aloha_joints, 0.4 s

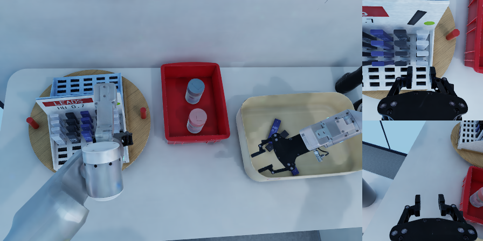R joints 99 33 -121 -63 73 -20 72, 456 -56 192, -26 79 -55, 93 36 8, 31. L joints -79 57 80 -99 -131 38 61, 535 290 150, 52 4 -85, 9 -100 1, 28. Camera 300 203 868, 35 -10 -93, -3 -99 10
[-1.379, 0.992, 1.393, -1.721, -2.286, 0.662, 1.061, 0.39, 1.728, 0.583, -2.118, -1.092, 1.271, -0.347, 1.262, 0.44]

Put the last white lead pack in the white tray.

[-1.318, 1.217, 1.386, -2.025, -2.143, 0.493, 1.009, 0.39, 1.728, 0.583, -2.118, -1.092, 1.271, -0.347, 1.262, 0.44]
